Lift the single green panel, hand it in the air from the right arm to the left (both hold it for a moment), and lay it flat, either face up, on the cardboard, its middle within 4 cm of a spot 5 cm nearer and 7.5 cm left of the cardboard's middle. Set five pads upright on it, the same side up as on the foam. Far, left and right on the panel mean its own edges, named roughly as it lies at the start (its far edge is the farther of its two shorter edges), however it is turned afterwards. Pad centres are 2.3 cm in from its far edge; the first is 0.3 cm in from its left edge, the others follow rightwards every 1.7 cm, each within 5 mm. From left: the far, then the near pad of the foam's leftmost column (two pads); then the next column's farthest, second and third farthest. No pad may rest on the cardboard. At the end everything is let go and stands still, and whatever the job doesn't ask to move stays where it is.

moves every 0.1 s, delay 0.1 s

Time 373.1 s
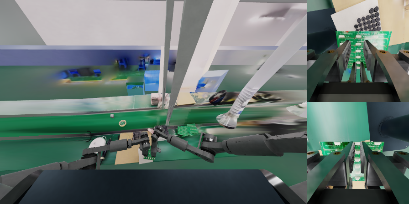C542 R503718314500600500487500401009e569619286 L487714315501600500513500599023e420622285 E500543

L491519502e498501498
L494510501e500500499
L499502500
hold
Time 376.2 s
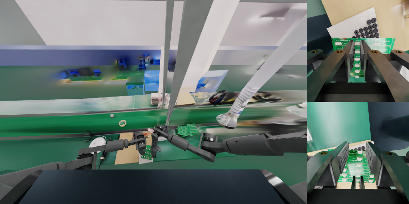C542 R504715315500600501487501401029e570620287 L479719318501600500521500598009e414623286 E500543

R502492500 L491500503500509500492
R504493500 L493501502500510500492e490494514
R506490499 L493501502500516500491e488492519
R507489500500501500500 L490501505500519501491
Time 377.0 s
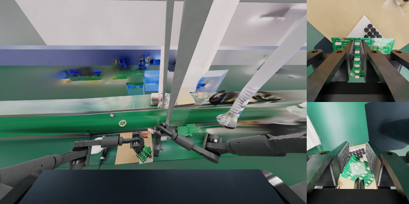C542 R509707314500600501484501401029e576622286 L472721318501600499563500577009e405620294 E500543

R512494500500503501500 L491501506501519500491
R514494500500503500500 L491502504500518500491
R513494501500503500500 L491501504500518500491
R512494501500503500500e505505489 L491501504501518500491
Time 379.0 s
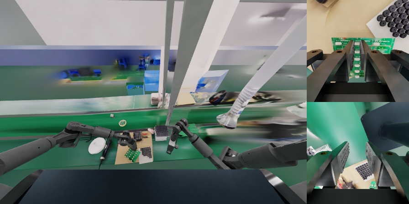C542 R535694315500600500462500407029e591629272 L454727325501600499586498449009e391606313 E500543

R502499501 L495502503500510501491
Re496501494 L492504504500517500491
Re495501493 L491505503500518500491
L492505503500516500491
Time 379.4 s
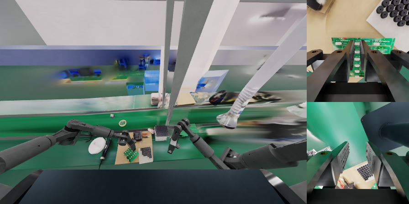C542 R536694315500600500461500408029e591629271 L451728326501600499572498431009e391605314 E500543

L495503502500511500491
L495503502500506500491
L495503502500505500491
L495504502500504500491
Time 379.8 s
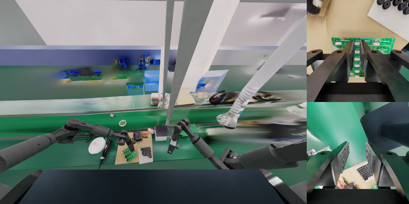C542 R536694315500600500461500408029e591629271 L449730326501600499561498421009e390603316 E500543

L495504502500504500491
L496503502500504500491
L496502501500504500491
L497503501500503500491
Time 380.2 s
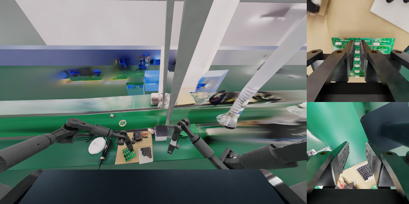C542 R536694315500600500461500408029e591629270 L447731327501600499556498417009e390603316 E500543

L496503502500503500491
L497502501500503500491
L497503501500503500491
L497503501500503500491
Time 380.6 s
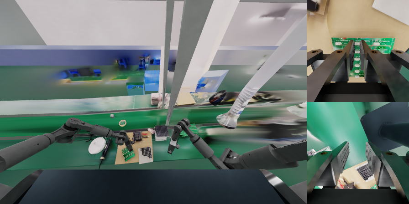C542 R536694315500600500461500408029e591629270 L446733328501600499552498415009e390603316 E500543

L497503501500503500491
L497503501500503500491
L497503501500503500491
L497503501500503500491
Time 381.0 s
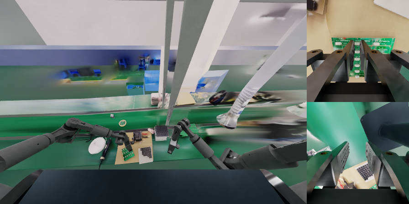C542 R536694315500600500461500408029e591629270 L445734328501600499548498412009e390603316 E500543

L498502501
hold
hold
hold
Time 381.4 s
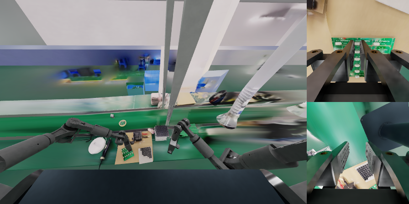C542 R536694315500600500461500408029e591629270 L444735329501600499547498412009e390603316 E500543

L500501500
L500502500
L500502500
L500503500
L500503500
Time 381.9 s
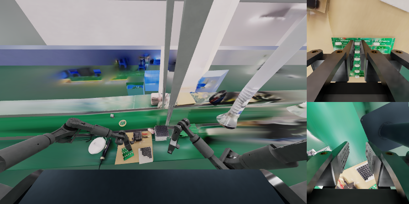C542 R536694315500600500461500408029e591629270 L444735329501600499547499412009e390603316 E500543

L500503500
L500500500
L500500500
hold
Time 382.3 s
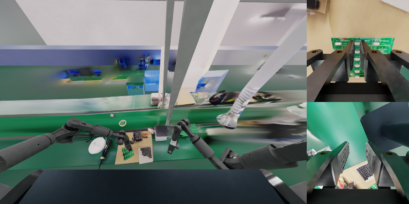C542 R536694315500600500461500408029e591629270 L444736330501600499547499412009e390603316 E500543

hold
L500500500500500500523
L500500500500500500523
L500500500500500500522
L500500500500500500507
hold
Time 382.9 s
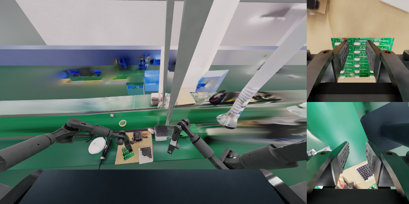C542 R536694315500600500461500408029e591629270 L444736330501600499547499412030e390603316 E500543

hold
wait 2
L500494500500500500486
L500489500500500500486
L501488500500500500490
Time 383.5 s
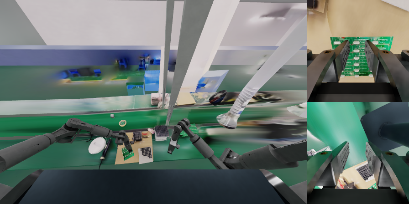C542 R536694315500600500461500408029e591629270 L443735329501600499546498411020e390603316 E500543

L500488501
L500493501
L500498501
hold
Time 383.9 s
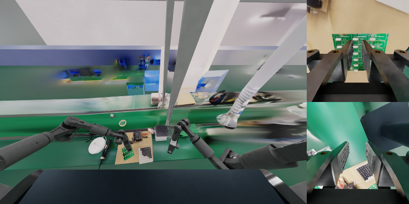C542 R536694315500600500461500408029e591629270 L443732328501600498546498411015e388601317 E500543

hold
L502500500500501500500e502500500
L506501500500506500500e507500501
L512502500500512500500e514501502
L518503501500517500500e521501503
L522503501499521500500e526501503
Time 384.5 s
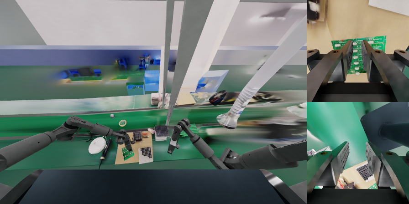C542 R536694315500600500461500408029e591629270 L447732329501600498535498406015e392601318 E500543

L525502501500523500500e529500502
L527502502501524500500e530500501
L527501502500524500500e530500500
L525500503501522500500e527499500
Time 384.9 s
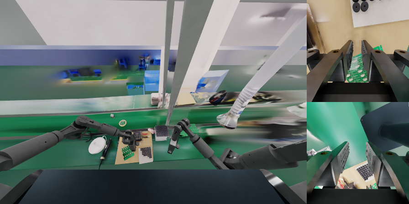C542 R536694315500600500461500408029e591629270 L457733329500600498500498400015e403602318 E500543

L522500503501519500500e523498500
L517500502501515500500e518499499
L511499501501508500500e510499500
L504499500e504499500
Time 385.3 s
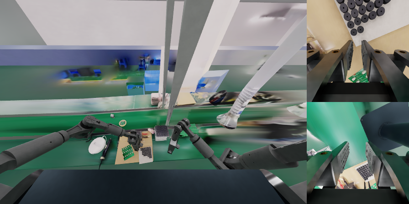C542 R536694315500600500461500408029e591629270 L465733330500600499476499403015e411601318 E500543

hold
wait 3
L503502500e504501498
L508505500e511504494
L510505499e513505493
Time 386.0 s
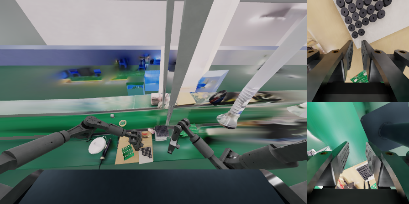C542 R536694315500600500461500408029e591629270 L466734331500600500474500403015e413601318 E500543

L506503498e507503496
L502501499
hold
hold
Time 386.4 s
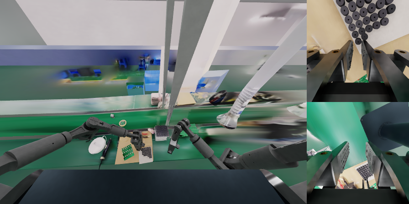C542 R536694315500600500461500408029e591629270 L468734331500600500474500403015e416602316 E500543

hold
L500500500500500500493
L500500500500500500493
L500500500500500500494
hold
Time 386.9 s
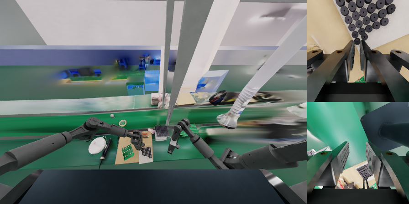C542 R536694315500600500461500408029e591629270 L469734331500600500474500403008e416602316 E500543

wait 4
L497499501
L494498502
L494498502
L495498502
L495488502
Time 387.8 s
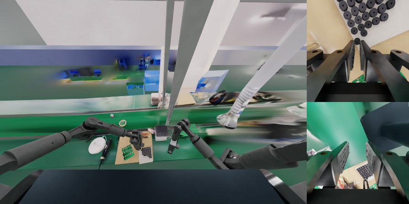C542 R536694315500600500461500408029e591629270 L467734331500600500474500404008e414601317 E500543

L494478502
L496485503
L499496502
hold
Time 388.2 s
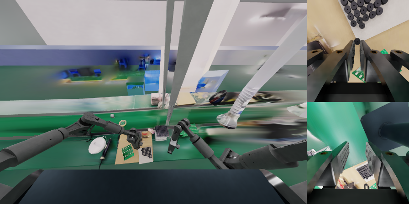C542 R536694315500600500461500408029e591629270 L464729332500600500474500403008e410598321 E500543

hold
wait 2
L499500499500498500500e499500500
L495501495499494500500e494503498
L490503490499490500500e487507495
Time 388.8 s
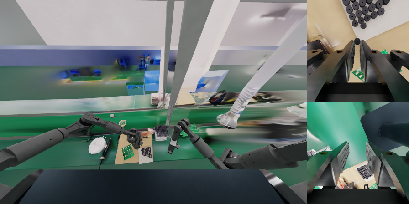C542 R536694315500600500461500408029e591629270 L464729332500600500476500403008e409599321 E500543

L485505485499485500500e481510492
L482506481499481500500e478511490
L480505482499479501500e475512489
L481504483499478500500e474512487
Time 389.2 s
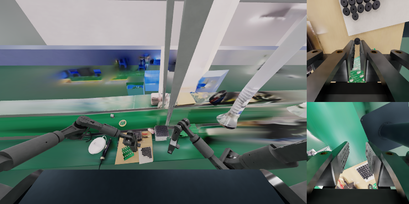C542 R536694315500600500461500408029e591629270 L458731326499600499500499400008e401602318 E500543

L482502485500478500500e473510487
L481501486500479500500e475509487
L485501489501482499500e478507488
L488501493501486500500e483505490
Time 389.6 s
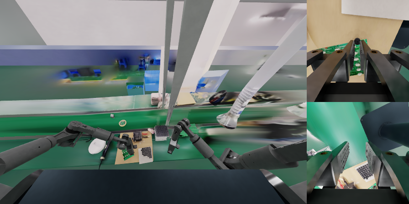C542 R536694315500600500461500408029e591629270 L451731320500600499531499405008e392606313 E500543

L493500495500492500500e491503494
L497499498500497500500e496501498
hold
hold
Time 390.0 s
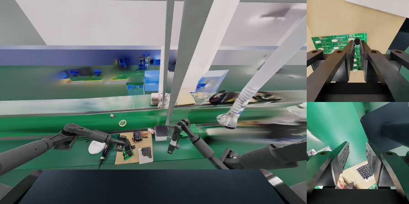C542 R536694315500600500461500408029e591629270 L448731319500600500540500408008e388608310 E500543

hold
hold
L503503501e504501499
L508508503e511503499
L508509504e512503499
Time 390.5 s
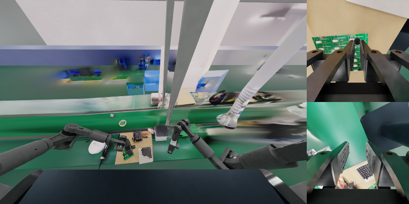C542 R536694315500600500461500408029e591629270 L449732319500600500540500409008e388608310 E500543

L505504502e506501499
hold
hold
hold
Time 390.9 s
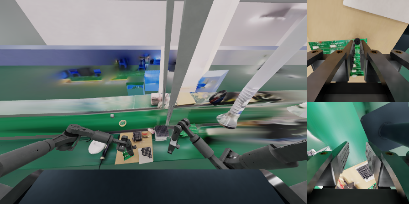C542 R536694315500600500461500408029e591629270 L450734319500600499541499409008e391609310 E500543

hold
L499500501e499499500
L497500502e498499501
L496500503e498499501
L498500502e499499500
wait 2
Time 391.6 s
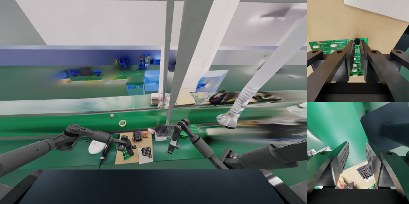C542 R536694315500600500461500408029e591629270 L450734320500600499540499409008e391609310 E500543

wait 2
L500500500500500500528
L500500500500500500527
L500500500500500500521
L500500500500500500505
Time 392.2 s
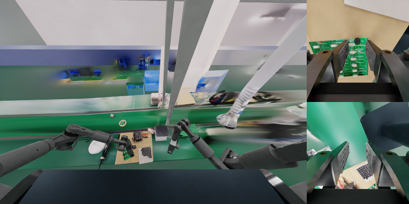C542 R536694315500600500461500408029e591629270 L450734320500600499540499409032e391609310 E500543

hold
hold
L500493500500500500484
L500487500500500500484
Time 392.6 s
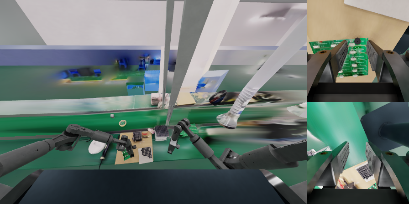C542 R536694315500600500461500408029e591629270 L449734319500600499540499408032e390609310 E500543

L500485500500500500488
L500485501
L500492501
L500498501
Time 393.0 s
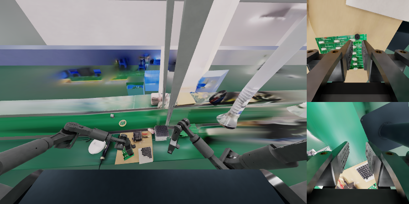C542 R536694315500600500461500408029e591629270 L449729319500600499540499408016e388607312 E500543

hold
hold
L504502500500502500500e505501500
L513507503500508500500e517502501
L523511506499514500500e531502502
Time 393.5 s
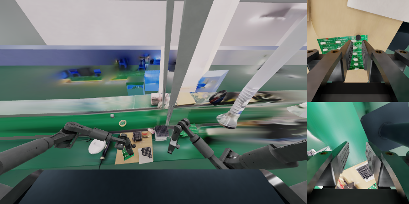C542 R536694315500600500461500408029e591629270 L450729320500600499537499407016e390607312 E500543

L531512509499518500500e541502502
L535510511500518500500e543501500
L532506511501515500500e537500499
L522503507501510499500e524499499
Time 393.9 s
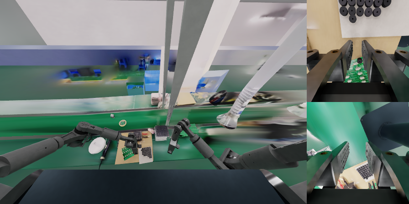C542 R536694315500600500461500408029e591629270 L463734324500600498513499401016e404607312 E500543

L509501503501504499500e509499500
hold
hold
hold
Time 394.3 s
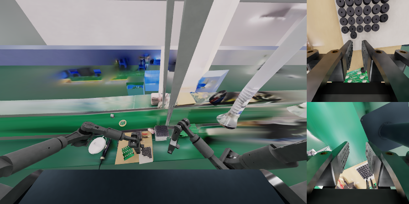C542 R536694315500600500461500408029e591629270 L467734325501600500507499400016e410607312 E500543

hold
L504500501e505500500
L512500503e512500498
L513500504e513500497
L508500502e506500499
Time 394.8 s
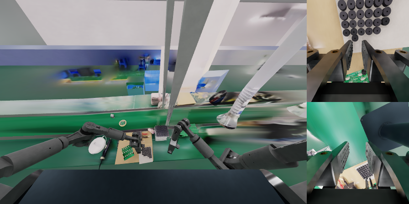C542 R536694315500600500461500408029e591629270 L469735326500600500507500400016e412607312 E500543

hold
hold
hold
hold
L500500500500500499492
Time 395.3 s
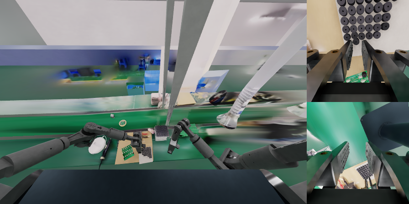C542 R536694315500600500461500408029e591629270 L470735326500600500507500400016e413607311 E500543

L500500500500500499492
L499500500500500500493
hold
hold
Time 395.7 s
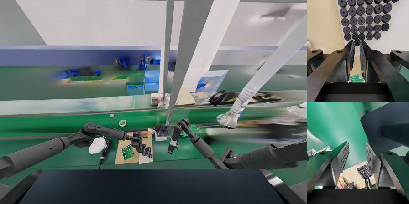C542 R536694315500600500461500408029e591629270 L470735326501600500507500400009e413607312 E500543

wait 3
L497499500
L494498499
L493498499
L495499500
L495489500
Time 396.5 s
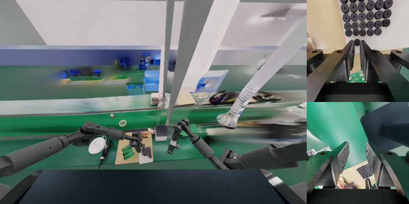C542 R536694315500600500461500408029e591629270 L468734327501600500506500400009e410607313 E500543

L494478500
L496485501
L499495502
hold
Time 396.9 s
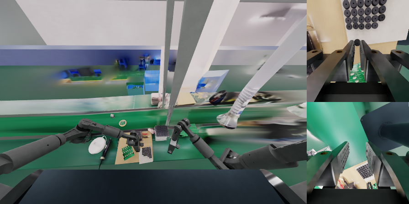C542 R536694315500600500461500408029e591629270 L466729326501600500506500400009e406605315 E500543

hold
hold
L479504494500499501500e481502498
L440509481500497501500e444505492
L432509476499496501500e435504488
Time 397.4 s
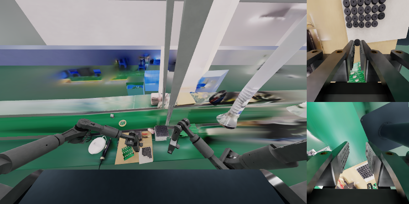C542 R536694315500600500461500408029e591629270 L461729325501600501507501400009e401605315 E500543

L461505485e465501492
L490501496
hold
hold
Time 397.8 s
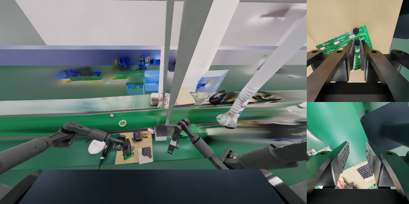C542 R536694315500600500461500408029e591629270 L445732319499600499511499401009e387606312 E500543

hold
L500504498e501502498
L501511495e506505495
L501512495e507506495
L500506496e504503497
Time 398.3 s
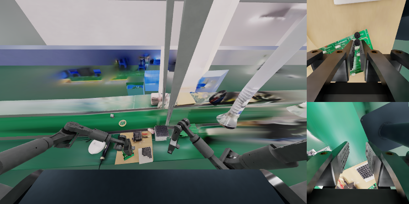C542 R536694315500600500461500408029e591629270 L447733320500600500511500401009e388607312 E500543

hold
hold
hold
hold
L500500500499500500527
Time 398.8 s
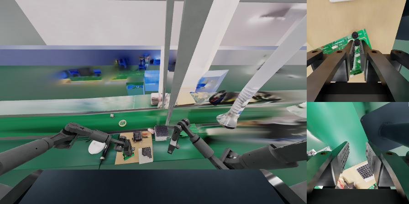C542 R536694315500600500461500408029e591629270 L447734319500600500511500401009e389607311 E500543

L500500501499500500527
L500500501500500500522
L500500500500500500505
L501499500
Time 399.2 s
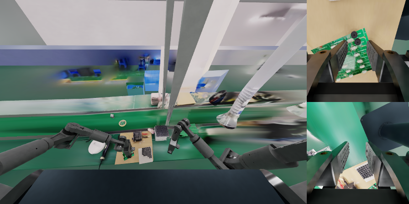C542 R536694315500600500461500408029e591629270 L447735319500600499511499401035e389607311 E500543

L501499500
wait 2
L500492500500500500484
L500484500500500500484
L500475499500500500488
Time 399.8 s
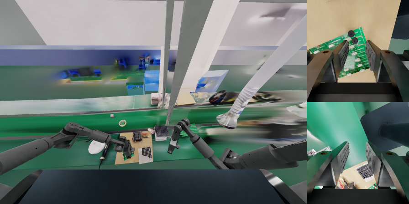C542 R536694315500600500461500408029e591629270 L447733317500600498510498401022e388607312 E500543

L500468501
L501473501
L500479502
L500489501
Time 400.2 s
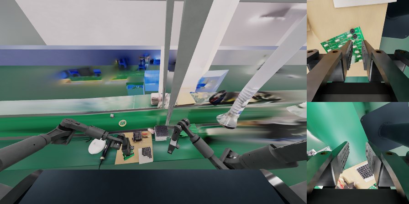C542 R536694315500600500461500408029e591629270 L447722317499600498511498401016e384602315 E500543

L500497501
hold
hold
L501501500501501500500e503501500
L504504502500504501500e507502500
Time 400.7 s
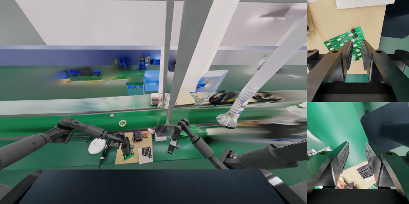C542 R536694315500600500461500408029e591629270 L447720318500600499511499401016e384601316 E500543

L507508504499508501500e514503501
L511512507499510501500e519504501
L515514510499513501500e524504501
L518515510499515500500e528504500
